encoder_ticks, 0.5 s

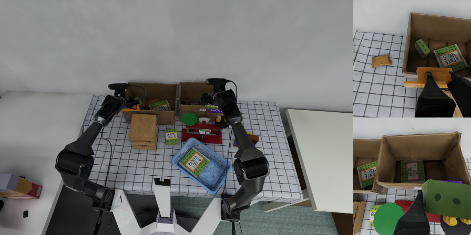R joints 21 96 -99 -10 60 16, 438 -187 294, 61 5 -79, 8 -100 1, 70. L joints -12 88 -77 14 44 -26, 421 237 243, 63 3 -78, 10 -99 5, 26. Camera -155 -40 1026, 54 3 -84, 7 -100 2
2283,3138,923,1931,2731,2229,70,1907,3045,1177,2204,2553,1747,26

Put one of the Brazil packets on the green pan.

2497,3141,948,1854,2780,2397,28,1898,3047,1160,2226,2548,1773,0
